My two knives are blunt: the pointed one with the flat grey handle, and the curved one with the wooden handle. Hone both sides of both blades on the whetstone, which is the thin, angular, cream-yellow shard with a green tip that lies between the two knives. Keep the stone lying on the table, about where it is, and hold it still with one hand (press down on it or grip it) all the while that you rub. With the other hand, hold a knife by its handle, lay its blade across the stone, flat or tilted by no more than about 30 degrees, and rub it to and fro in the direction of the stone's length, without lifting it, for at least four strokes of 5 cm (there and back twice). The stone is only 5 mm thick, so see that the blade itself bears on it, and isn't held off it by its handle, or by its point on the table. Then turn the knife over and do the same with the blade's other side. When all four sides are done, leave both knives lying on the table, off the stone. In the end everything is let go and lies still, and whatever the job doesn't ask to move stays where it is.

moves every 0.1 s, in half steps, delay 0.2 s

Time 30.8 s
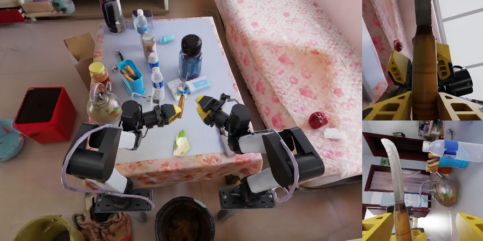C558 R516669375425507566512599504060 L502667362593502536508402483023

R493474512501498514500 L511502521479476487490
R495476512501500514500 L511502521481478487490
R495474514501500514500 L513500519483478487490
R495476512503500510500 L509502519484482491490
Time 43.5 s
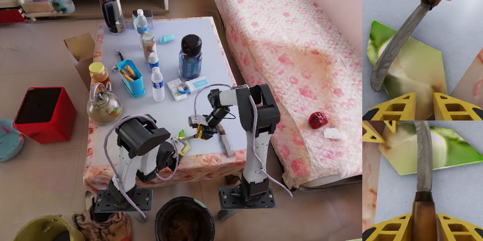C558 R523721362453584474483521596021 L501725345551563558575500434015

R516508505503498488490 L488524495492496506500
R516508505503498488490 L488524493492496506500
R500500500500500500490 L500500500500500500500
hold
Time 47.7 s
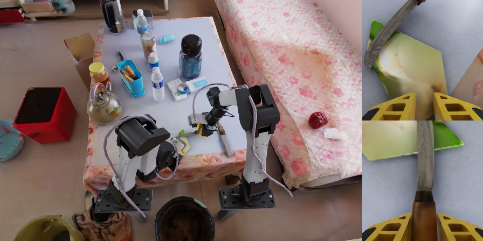C558 R524724366461590481482512598022 L501725345551564558575500434015

R508506494503492488490 L489524487492500508500
R513508513508496492490 L489524487492500508500
R520508539516500495490 L489524487492500508500
R525508557524504495490 L489524487492500508500
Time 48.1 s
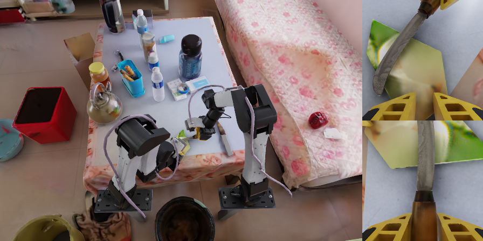C558 R523724363464590477478516596021 L501725345551564558575500434015

R528508576530508496490 L489524487492500508500
R532506582532510496490 L489526487490500507500
R532506570528510494490 L489526487490500507500
R531506558523508489490 L489524487492500508500
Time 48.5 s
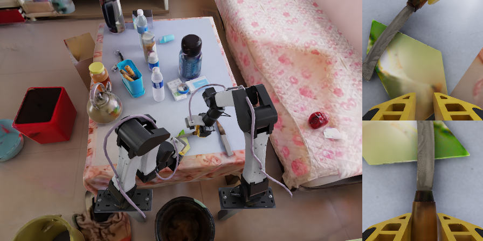C558 R523724371461591489479502598022 L501725345551564558575500434015

R527506527511504489490 L489524489492500508500
R522506505501502488490 L489524487492500508500
R515506483493498488490 L489524487492500508500
R510508462487494485490 L489524487492500508500
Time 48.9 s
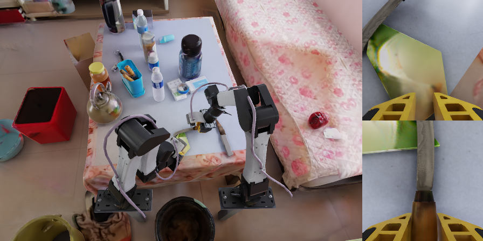C558 R523724375461592496480496598021 L501725345551564558575500434015

R507508448483490483490 L489524487492500508500
R501508440483484481490 L489524487492500508500
R501508454489484481490 L489526487492500508500
R506508470495486484490 L489526487490500507500
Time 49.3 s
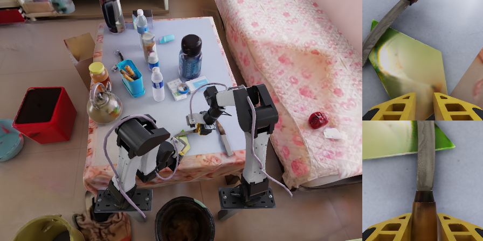C558 R523724368465592486479507598022 L501725345551564558575500434015

R507508476497488486490 L489526487490500507500
R503502484498490496490 L489524487492500508500
R499496490498494504490 L489524489492500508500
R502492500499496510490 L489524487492500508500
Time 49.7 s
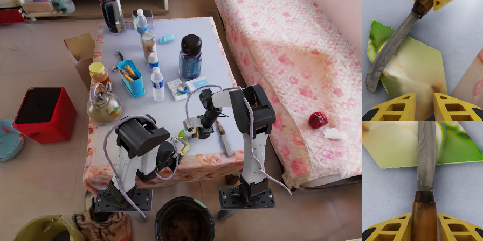C558 R521724364468593481476511596022 L501725345551564558575500434015

R502490506501500514490 L489524487492500508500
R499486514503502518490 L489524487492500508500
R501482518503504520490 L489524487492500508500
R499478522505504520490 L489524487492500508500
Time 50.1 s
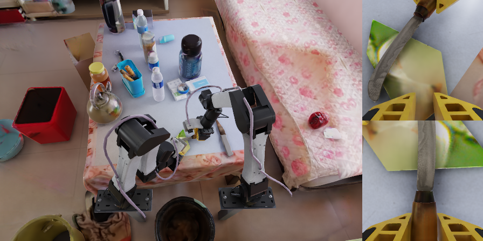C558 R521724363465591479474512596022 L501725345551564558575500434015

R497480520507502516490 L489526487492500508500
R495484516507500512490 L489526487490500507500
R495484512505498510490 L489526487490500507500
R497484514506498508490 L489524487492500508500
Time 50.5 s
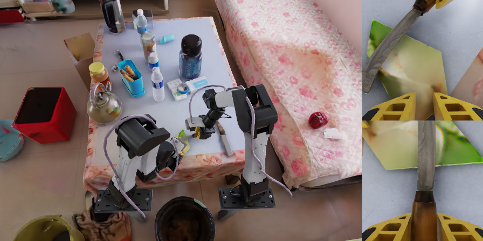C558 R522724364460589480476511596022 L501725345551564558575500434015

R497486514506500506490 L489524489492500508500
R497486516508500506490 L489524487492500508500
R499486514506500506490 L489524487492500508500
R499488512506500504490 L489524487492500508500
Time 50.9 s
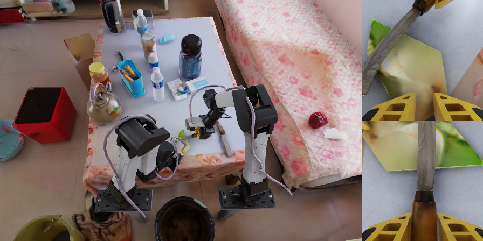C558 R521723364459589479475511596021 L501725345551564558575500434015

R497488510 L489524487492500508500
R496490508 L489524487492500508500
R498490506 L489526487492500508500
R498494504 L489526487490500507500
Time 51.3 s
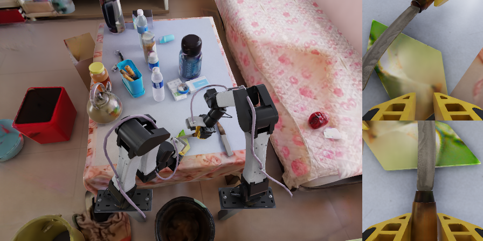C558 R521723365457588481475509596021 L501725345551564558575500434015

L489526487489500509500
L489524487492500508500
L489524489492500508500
L489524487492500508500
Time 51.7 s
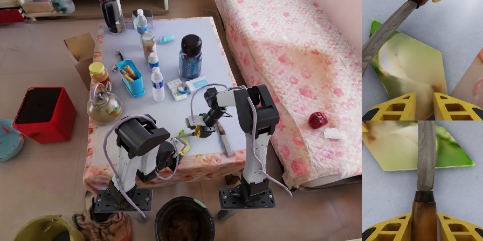C558 R521722366457588482475508597021 L501725345551564558575500434015

L489526487492500508500
R499488510500504500490 L489524487492500508500
R499476518500508500490 L489526487490500507500
R494460546504520502490 L489526487492500508500
R490448572506530502490 L489524487492500508500
R489460588506538502490 L489526487490500507500
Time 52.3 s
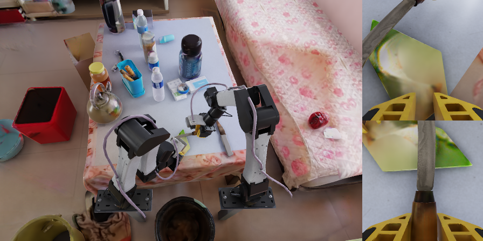C558 R521720368456588484477507597021 L501725345551564558575500434015

R491478592502542502490 L489526487492500508500
R494496570498536500490 L489524487492500508500
R494518572494536500490 L489526487490500507500
R496538566490536499490 L489526487492500508500
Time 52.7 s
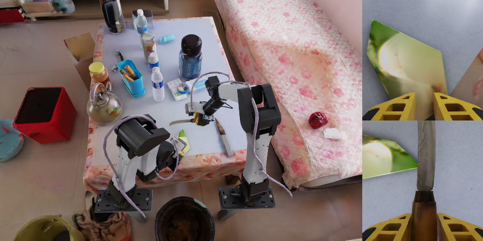C558 R519712382452588498494498600021 L501725345551564558575500434015

R499544558490532497490 L489524487492500508500
R504550540490526497490 L489526487490500507500
R504554532492520496490 L489526487492500508500
R507558524492516496490 L489524487492500508500
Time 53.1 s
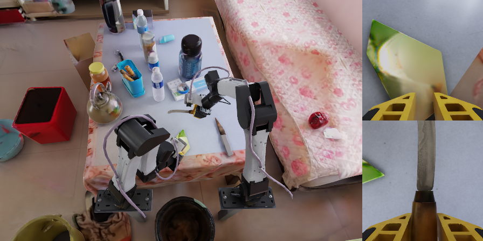C558 R517714391451587504506499600021 L501725345551564558575500434015

R507554516492514494490 L489526487490500507500
R507550510492510494490 L489526487492500508500
R508548506492508494490 L489524487492500508500
R508550504492506494490 L489526487490500507500
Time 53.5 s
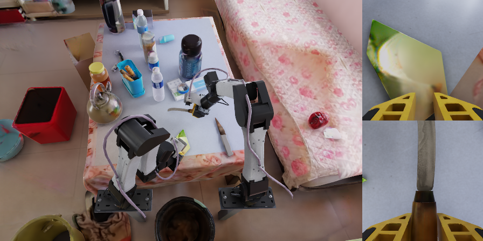C558 R517718395450586507513499599021 L501725345551564558575500434015

R508550502494506494490 L489526487490500507500
R508550502494504494490 L489524487492500508500
R510548497492504494490 L489524487492500508500
R510552493490504493490 L489524487492500508500
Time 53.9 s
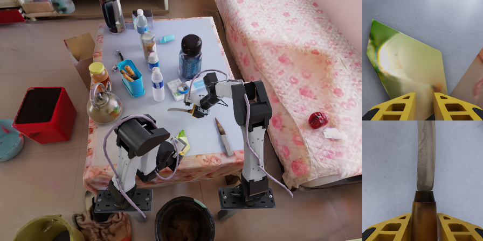C558 R516720396450586508513498599021 L501725345551564558575500434015

R510546493490504493490 L489524487492500508500
R510544493490504493490 L489524487492500508500
R510542493490504493490 L489524487492500508500
R510540493490504493490 L489526487492500508500
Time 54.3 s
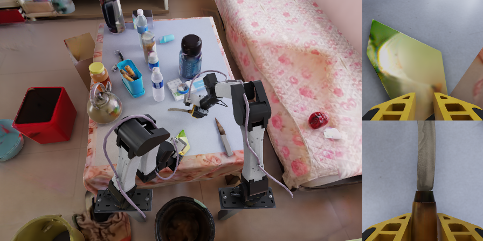C558 R516721396450586509514498599021 L501725345551564558575500434015

R510540493492504494490 L489526487492500508500
R510538493492504494490 L489526487490500507500
R510532495492504496490 L489526487490500507500
R508520496494504496490 L489526487492500508500
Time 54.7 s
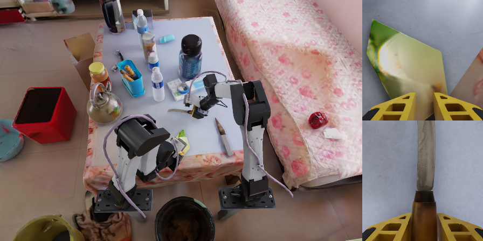C558 R517724396451587507514500599021 L501725345551564558575500434015

R504508498 L489524487492500508500
L489526487490500507500
L489526487492500508500
L489524487492500508500
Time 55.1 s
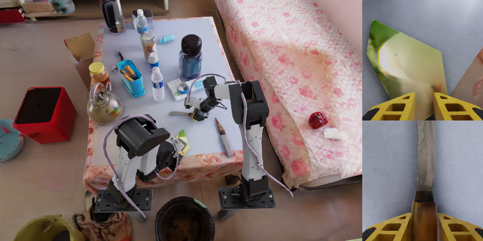C558 R518727395453588506516502599021 L501725345551564558575500434015

L489526487490500507500
L489526487492500508500
L489524487492500508500
L489526487490500507500
L489526487490500507500
L489524487492500508500
R500498500502498500523 L489524487492500508500
R500498502502498500523 L489524487492500508500
R500498500500498500518 L489524487492500508500
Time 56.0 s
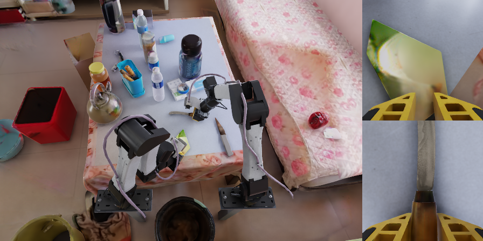C558 R518727395453588506516502599025 L501725345551564558575500434015

L489524487492500508500
L489526487492500508500
R498498502 L489524487492500508500
R498484504 L489526487490500507500
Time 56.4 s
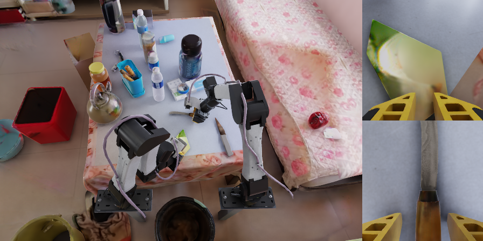C558 R518727395453588506516502599043 L501725345551564558575500434015

R500470504 L489526487490500507500
R502444502504502502500 L489524487492500508500
R504420502506506502500 L489524489492500508500
R512412495510516505500 L489524487492500508500
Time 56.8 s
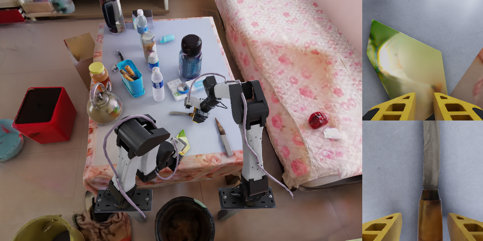C558 R518726394454589503516505599043 L501725345551564558575500434015

R523418489514528507500 L489524487492500508500
R540448468510542507506 L489524487492500508500
R551476453502550506506 L489524487492500508500
R555490445498554506505 L489524487492500508500
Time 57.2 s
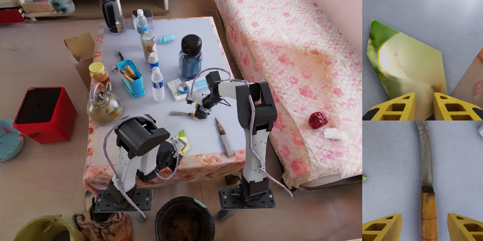C558 R520714393451586515525497597046 L501725345551564558575500434015

R557490447498556506500 L489526487492500508500
R557486449500556508500 L489526487492500508500
R557486451502558508500 L489526487490500507500
R557488451500558508500 L489526487490500507500
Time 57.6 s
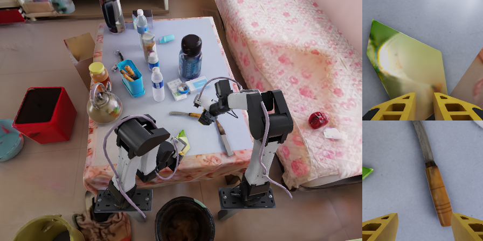C558 R528712385454583530548496587050 L501725345551564558575500434015

R557492449500558508500 L489524487492500508500
R559492451500558508506 L489524487492500508500
R561494451502560506506 L489524487492500508500
R561494451502560506500 L489524487492500508500
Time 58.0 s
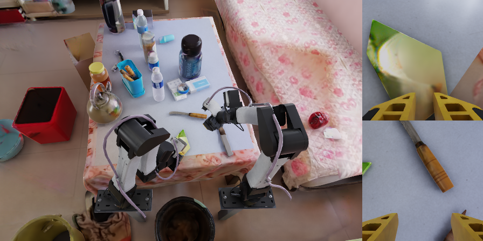C558 R536710378460580544570496572053 L501725345551564558575500434015

R561494451502560508500 L489524487492500508500
R563496453502560508500 L489526487492500508500
R565496453504560508500 L489526487492500508500
R563502455504558506500 L489526487490500507500
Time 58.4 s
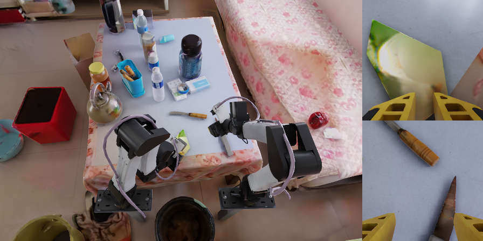C558 R543708372469578554584497553056 L501725345551564558575500434015

R558508459504554506500 L487526487490500507500
R544510470502542504500 L489524487492500508500
R533522480500530502500 L489524489492500508500
R527530485502522502500 L489524487492500508500
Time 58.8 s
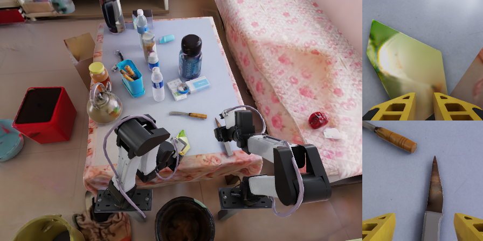C558 R551707365481575563596500529056 L501725345551564558575500434015

R521536483498518500500 L489524487492500508500
R519542477494514500500 L489524487492500508500
R517536481494512498500 L489526487492500508500
R515532483496510498500 L489526487492500508500
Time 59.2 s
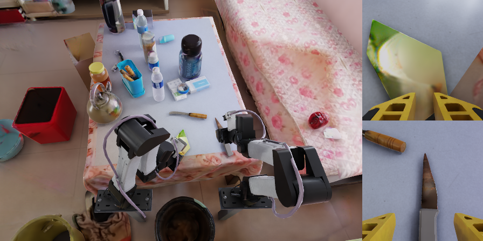C558 R553709365484573567597500523056 L501725345551564558575500434015

R513534483496508498500 L489526487490500507500
R513534483494508498500 L489526487490500507500
R511532483494508498500 L489524487492500508500
R511524485494508498500 L489524487492500508500
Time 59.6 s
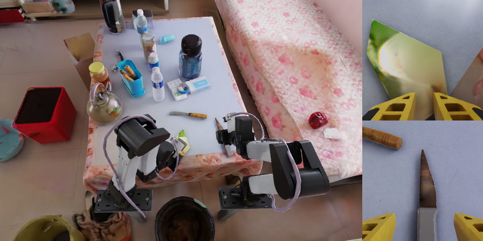C558 R553712365485573567598500522056 L501725345551564558575500434015

R511520483496506498500 L489524487492500508500
R513516485496506498500 L489524487492500508500
R511516485496506498500 L489524487492500508500
R509516484496506498500 L489526487492500508500
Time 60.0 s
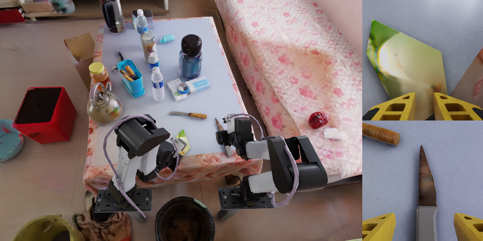C558 R553713365485573567598500521056 L501725345551564558575500434015

R509516484496506498500 L489526487492500508500
R509512486496504498500 L489526487490500507500
R506506494 L489526487490500507500
R504502498 L489524487492500508500
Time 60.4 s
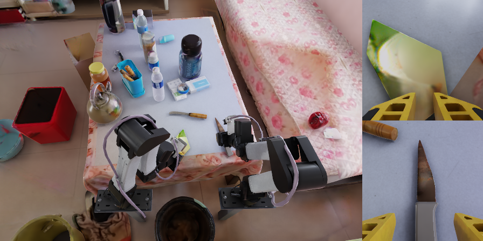C558 R554715363487574566598500519056 L501725345551564558575500434015

L489524487492500508500
L489524487492500508500
L489526487492500508500
L489524487492500508500
R500510498 L489526487490500507500
R502518498 L489526487490500507500
R502534496 L489524487492500508500
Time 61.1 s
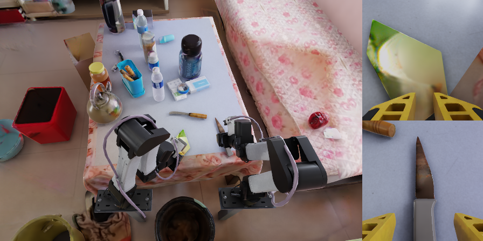C558 R554715363488574566598500519056 L501725345551564558575500434015

R502538494 L489524487492500508500
R500536492496500500500 L489524487492500508500
R500530494 L489524487492500508500
R500522498 L489524487492500508500
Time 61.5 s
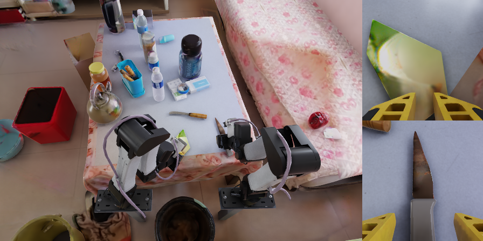C558 R555721363488574566598500518056 L501725345551564558575500434015

R498520498 L489526487492500508500
R498520498 L489526487492500508500
R498514498 L487526487490500507500
R498514498 L489526487490500507500
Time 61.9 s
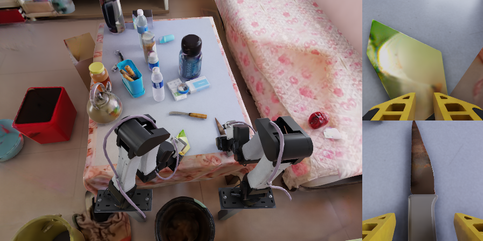C558 R555724363488574566598500518056 L501725345551564558575500434015

R498514500 L489526487492500508500
R498514500 L489524489492500508500
R498510496 L489526487490500507500
L489526487492500508500
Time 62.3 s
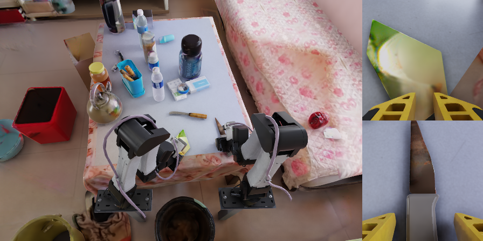C558 R555726363488574566598500518056 L501725345551564558575500434015

L489524487492500508500
L487526487490500507500
L489526487492500508500
L489524487492500508500
L487526487490500507500
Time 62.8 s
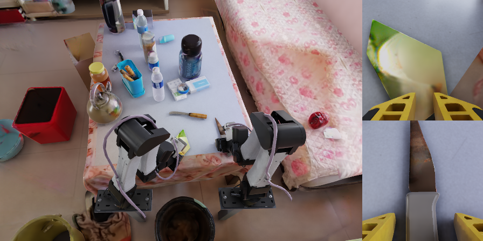C558 R555727363488574566598500518056 L501725345551564558575500434015

L489526487490500507500
L489524487492500508500
R500502500500500500460 L489524489492500508500
R500502500500500500460 L489524487492500508500
R500502498500500500465 L489524487492500508500
R500502498498500500469 L489524487492500508500
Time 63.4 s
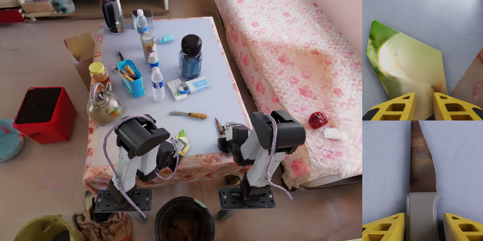C558 R555727363488574566598500518031 L501725345551564558575500434015

R500502498498500500469 L489524487492500508500
R500502498498500500469 L489524487492500508500
R500492498498498500490 L489526487492500508500
R500482498 L489526487492500508500
R498458502500490500490 L489526487490500507500
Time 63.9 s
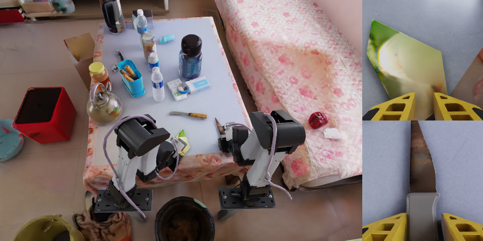C558 R555727363488574566598500518031 L501725345551564558575500434015

R498438508502484500490 L489526487490500507500
R489420519508474502490 L489526487492500508500
R478410535512464503490 L489524489492500508500
R465416548518454505490 L489526487490500507500
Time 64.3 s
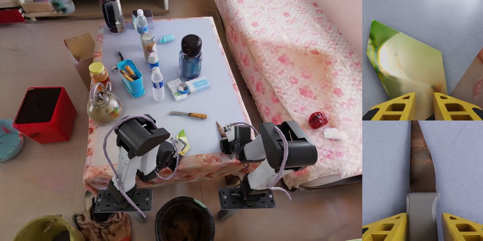C558 R557725357488581558598501520031 L501725345551564558575500434015

R457426554520446507490 L489526487492500508500
R452444543514442507490 L489524487492500508500
R450454537512440507490 L489526487490500507500
R450458535512438507490 L489526487490500507500
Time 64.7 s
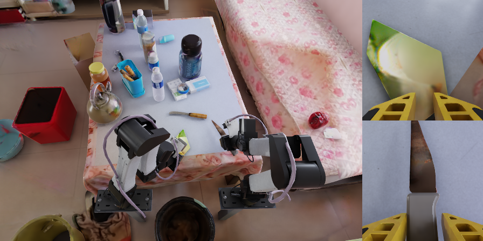C558 R553718359475583550591503540031 L501725345551564558575500434015

R452460535510438507490 L489524487492500508500
R452460535512438509490 L489524489492500508500
R452460537514438509490 L489524487492500508500
R452460535514438509490 L489524487492500508500
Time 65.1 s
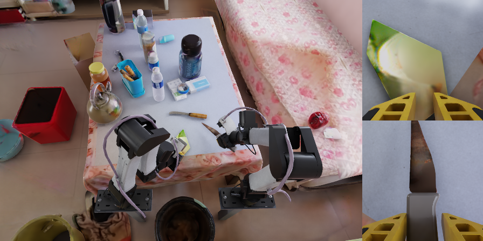C558 R548717359461585536577509563031 L501725345551564558575500434015

R452462533512438509490 L489524487492500508500
R452462535513438511490 L489524487492500508500
R450464533513438513490 L489524487492500508500
R448464531513438513490 L489526487492500508500
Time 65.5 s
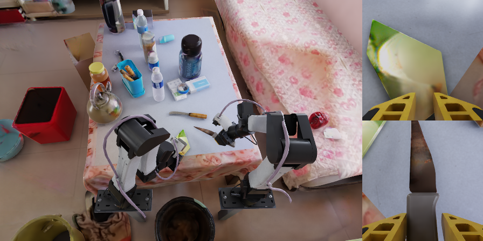C558 R544716360452586519557514581031 L501725345551564558575500434015

R446466531511438513490 L489526487492500508500
R444470531513438513490 L489526487490500507500
R444476529513440513490 L489526487490500507500
R441486521511442515490 L489524487492500508500
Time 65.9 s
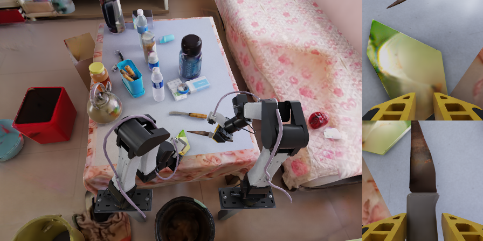C558 R538715362448585500532519593031 L501725345551564558575500434015

R441496517511448515490 L489524487492500508500
R449496515511460515490 L489524487492500508500
R455494514509468513490 L489524487492500508500
R459492514509476513490 L489524487492500508500
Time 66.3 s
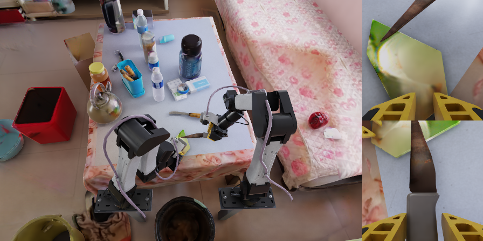C558 R532717361448584485507522597031 L501725345551564558575500434015

R459492516509478513490 L489526487492500508500
R463492512507482512490 L489526487492500508500
R465492514507484512490 L487526487490500507500
R469488514507488512490 L489526487490500507500
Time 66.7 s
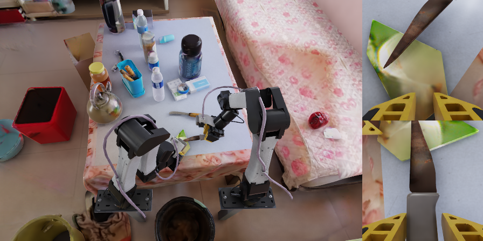C558 R529719361449584480498522598031 L501725345551564558575500434015

R469486514505488512490 L489526487492500508500
R467488512505488512490 L489524489492500508500
R467488514507490512490 L487526487490500507500
R471486514507492512490 L489526487492500508500
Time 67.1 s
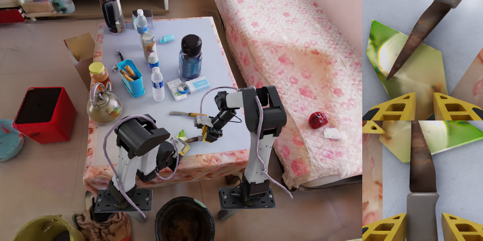C558 R528721360450583476492523597031 L501725345551564558575500434015

R475482517507494512490 L489524487492500508500
R477482519507496512490 L487526487492500508500
R477482519507496510490 L489526487490500507500
R477482517507496510490 L489526487490500507500
